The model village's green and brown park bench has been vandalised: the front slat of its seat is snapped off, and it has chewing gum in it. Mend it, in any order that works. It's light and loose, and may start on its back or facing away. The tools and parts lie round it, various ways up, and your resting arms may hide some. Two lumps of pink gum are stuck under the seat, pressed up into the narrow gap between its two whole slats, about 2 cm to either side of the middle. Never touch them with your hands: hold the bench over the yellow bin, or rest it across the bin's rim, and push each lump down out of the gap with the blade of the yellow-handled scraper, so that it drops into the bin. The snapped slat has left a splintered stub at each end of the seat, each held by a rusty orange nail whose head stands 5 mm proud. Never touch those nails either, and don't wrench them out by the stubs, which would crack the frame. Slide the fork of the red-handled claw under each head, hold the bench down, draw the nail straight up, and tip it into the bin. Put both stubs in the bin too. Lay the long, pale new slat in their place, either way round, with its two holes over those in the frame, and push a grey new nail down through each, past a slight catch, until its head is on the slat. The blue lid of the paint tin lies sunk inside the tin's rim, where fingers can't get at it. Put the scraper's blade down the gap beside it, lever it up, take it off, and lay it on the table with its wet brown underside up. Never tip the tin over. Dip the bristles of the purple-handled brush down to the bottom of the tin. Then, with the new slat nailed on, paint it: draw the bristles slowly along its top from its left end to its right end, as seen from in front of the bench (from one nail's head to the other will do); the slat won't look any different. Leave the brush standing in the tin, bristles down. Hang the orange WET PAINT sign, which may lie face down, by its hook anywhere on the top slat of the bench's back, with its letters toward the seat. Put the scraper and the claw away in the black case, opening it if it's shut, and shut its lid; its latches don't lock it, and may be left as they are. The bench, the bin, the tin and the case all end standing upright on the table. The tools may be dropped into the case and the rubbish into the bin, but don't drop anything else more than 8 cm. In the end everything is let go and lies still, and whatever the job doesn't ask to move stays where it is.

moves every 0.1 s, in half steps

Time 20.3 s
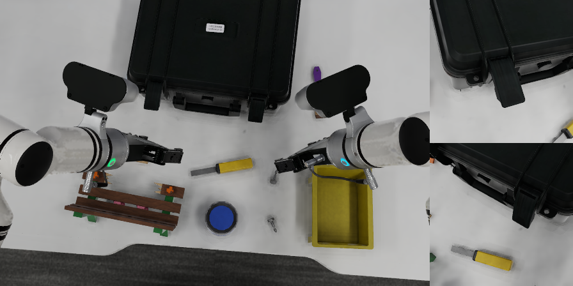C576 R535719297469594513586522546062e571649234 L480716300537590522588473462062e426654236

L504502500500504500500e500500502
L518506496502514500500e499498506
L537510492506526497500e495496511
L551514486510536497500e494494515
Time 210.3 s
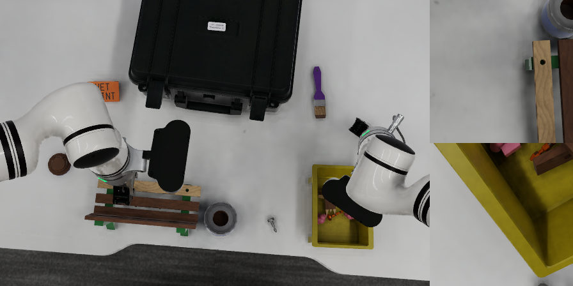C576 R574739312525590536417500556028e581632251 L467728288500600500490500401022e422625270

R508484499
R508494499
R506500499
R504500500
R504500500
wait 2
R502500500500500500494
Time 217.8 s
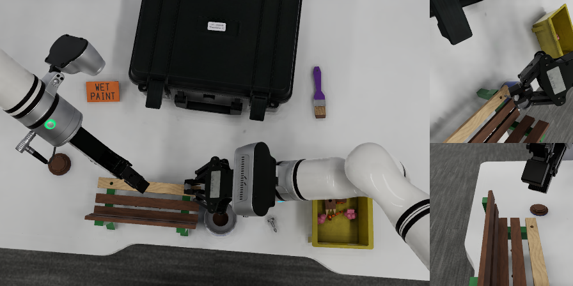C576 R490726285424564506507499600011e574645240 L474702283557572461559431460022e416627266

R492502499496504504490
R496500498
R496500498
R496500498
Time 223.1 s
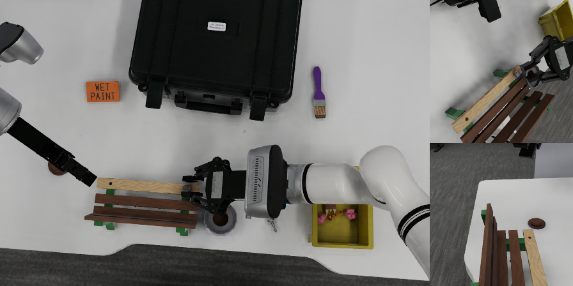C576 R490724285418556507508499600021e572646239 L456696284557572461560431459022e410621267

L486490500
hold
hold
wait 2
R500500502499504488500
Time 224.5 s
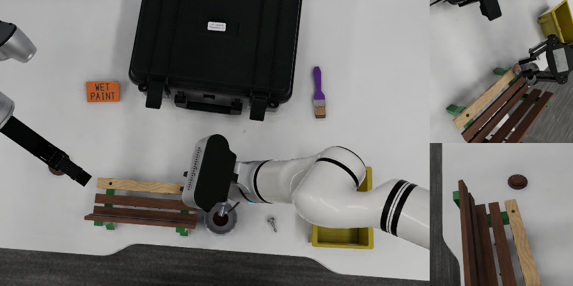C576 R490725287448584513524499597021e575631254 L454695284557572461559431460022e409621267

R490496503500502480500
R490496501500502478500
R492498501499504476500
R488496501500504478500
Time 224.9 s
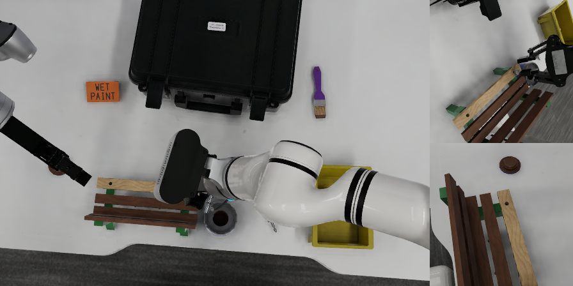C576 R490725288463592514528496596021e566627259 L454694284557572461559431460022e409621267

R490498501498504478500
R492498501497506476500
R490498499498506478500
R488498497498504478500e422474509
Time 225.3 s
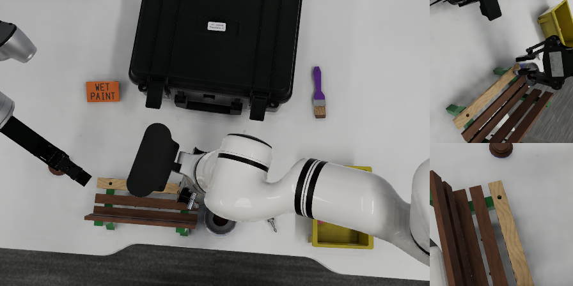C576 R489725289479597514532493595021e553624261 L454694284557572461559431460022e409621267

R492498499497506476500e414474502
R490498499498504484500
R491498495499502494500
R495500494
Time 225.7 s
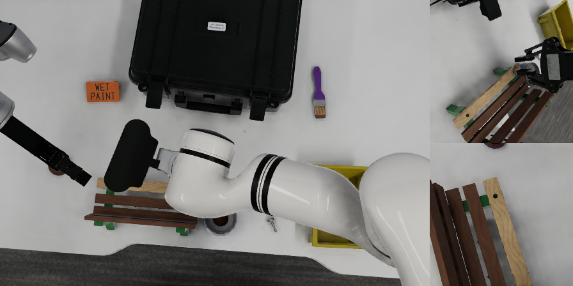C576 R489725289488598513534491594021e543621262 L454694284557572461559431460022e409621267

R498500496
R498500496
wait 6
R500504500
R498508500
R498510500
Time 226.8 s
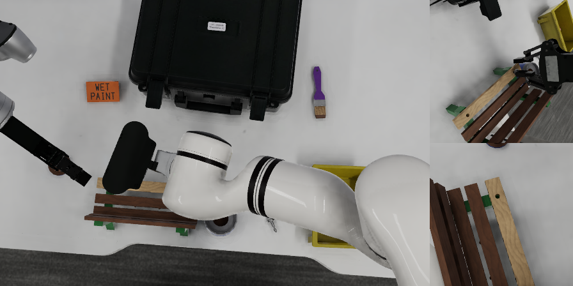C576 R488726289489598513534491594021e543621261 L454694284557572461559431460022e409621267

R500508500
R502508500
R502508502
R500508500e494494501
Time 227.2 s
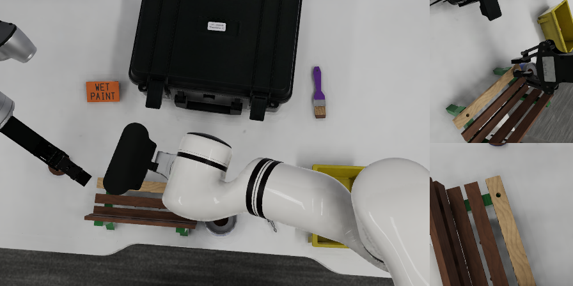C576 R488728288489598513534491594021e542622261 L454694284557572461559431460022e409621267

R500508500e492492503
R498504502
R501504506
R502506504
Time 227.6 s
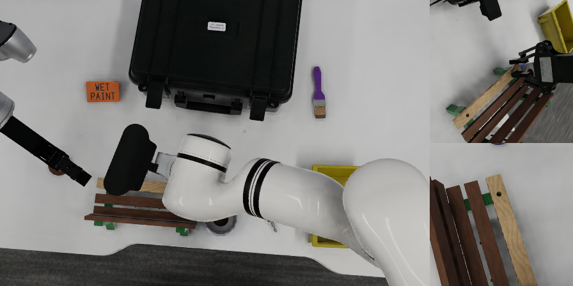C576 R488729289489598513534491594021e541621261 L454694284557572461559431460022e409621267

R502506502
R500506500
R502506500
R502508500
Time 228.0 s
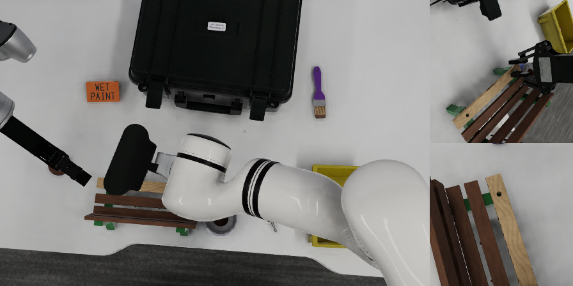C576 R488729289489598513534491594020e541622260 L454694284557572461559431460022e409621267

R502510502
R502512502
R500506500
R500506500
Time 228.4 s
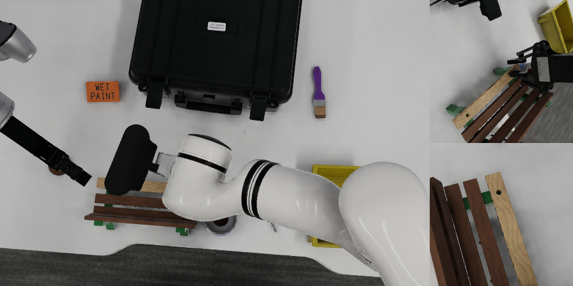C576 R488730289489598513534491594020e540622260 L454694284557572461559431460022e409621267

R500506500
R500504500
R500504500
R500504500
R500506500
R500506500
R500504500
R500504500
R500504500
R500504500
R500504500
R500506500
R500494500
R500484500
R502476502
R505472508
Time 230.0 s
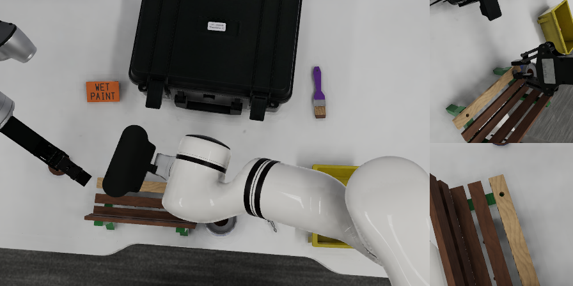C576 R488727288489599513534492594021e541621261 L454694284557572461559431460022e409621267

R503482508
R501492506
hold
hold
R506498499498504500500e506500501
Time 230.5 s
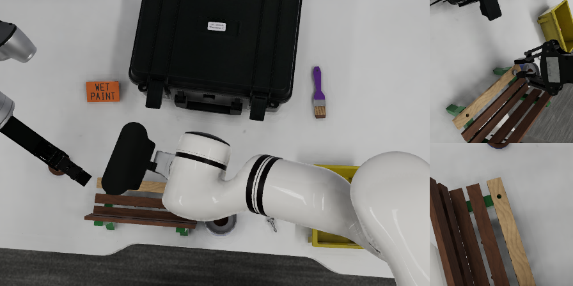C576 R488725288489598513534491594021e543619262 L454694284557572461559431460022e409621267

R519498492496512500500e519500504
R538498482492524499500e537502506
R560496475488532497500e551504506
R573492470486540498500e567506507
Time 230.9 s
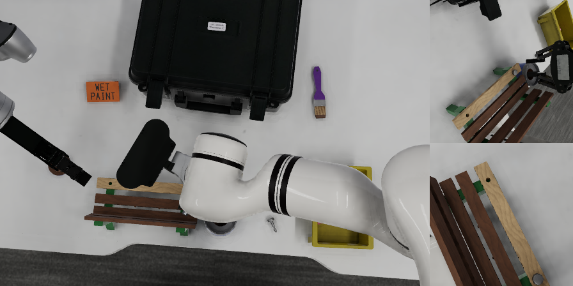C576 R496724283491599508551498586021e550620263 L454694284557572461559431460022e409621267

R585490466486546498500e577506504
R591488466487550495500e582508497
R595486467489550495500e581508491
R591484468493546495500e581506487
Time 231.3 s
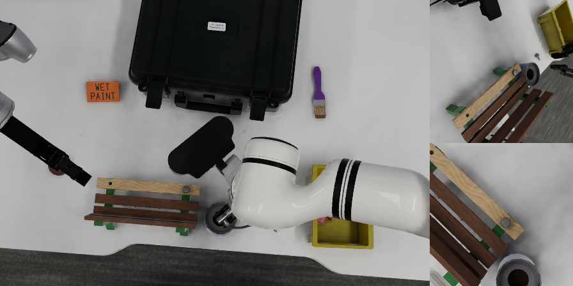C576 R513721275495600502578502563021e565621262 L454694284557572461559431460022e409621267

R587484470495542492500e573504484
R576486473495536494500e561504483
R558490481497528494500e547502485
R537494490500518496500e529502491
